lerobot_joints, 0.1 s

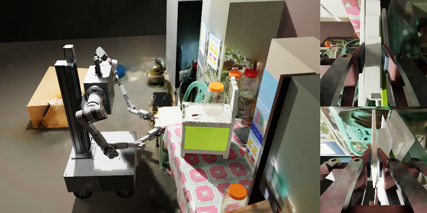R joints 108 -101 -125 -44 -11 -24 101, 554 151 -134, 76 65 -2, -1 -2 -100, 10. L joints -77 -49 143 -74 141 57 -80, 484 322 -163, 87 -50 0, 0 0 -100, 24. Torso joints 347. Base. Head 20 52. Camera 445 -1847 1467, 3 83 -56, 100 -3 0
{"right_j1.pos": 108.3, "right_j2.pos": -100.5, "right_j3.pos": -124.8, "right_j4.pos": -44.2, "right_j5.pos": -10.6, "right_j6.pos": -24.4, "right_j7.pos": 101.0, "right_grip.pos": 12, "left_j1.pos": -76.7, "left_j2.pos": -49.0, "left_j3.pos": 143.2, "left_j4.pos": -73.7, "left_j5.pos": 141.3, "left_j6.pos": 57.1, "left_j7.pos": -80.3, "left_grip.pos": 30, "t1.pos": 346.6, "forward.pos": 0.0, "left.pos": 0.0, "turn_left.pos": 0.0, "pan.pos": 20.1, "tilt.pos": 51.6}

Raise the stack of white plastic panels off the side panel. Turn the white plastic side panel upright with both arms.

{"right_j1.pos": 108.0, "right_j2.pos": -100.3, "right_j3.pos": -125.0, "right_j4.pos": -45.5, "right_j5.pos": -10.6, "right_j6.pos": -23.6, "right_j7.pos": 101.3, "right_grip.pos": 0, "left_j1.pos": -75.9, "left_j2.pos": -48.3, "left_j3.pos": 143.1, "left_j4.pos": -75.2, "left_j5.pos": 140.8, "left_j6.pos": 56.5, "left_j7.pos": -79.7, "left_grip.pos": 0, "t1.pos": 346.6, "forward.pos": -0.1, "left.pos": -0.1, "turn_left.pos": 0.0, "pan.pos": 20.0, "tilt.pos": 51.5}
